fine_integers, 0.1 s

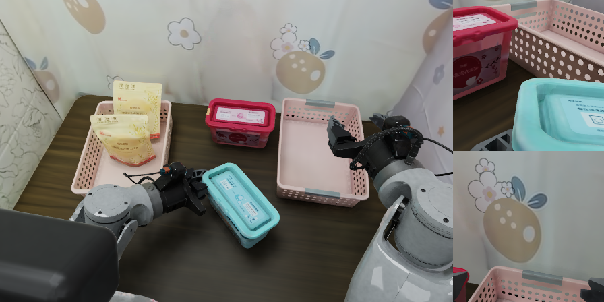R 457 -302 249, 93 27 -26, 27 -96 -2, 79. L 370 -31 92, 66 -64 -40, -66 -75 9, 3. Camera 47 -128 703, 54 11 -83, 18 -98 -2
45717,-30180,24944,-23430,-3058,-17857,7880,36961,-3107,9234,21719,-7527,13750,276

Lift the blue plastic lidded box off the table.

45717,-30180,24944,-23430,-3058,-17857,7880,36880,-3060,8727,21733,-6718,13168,0
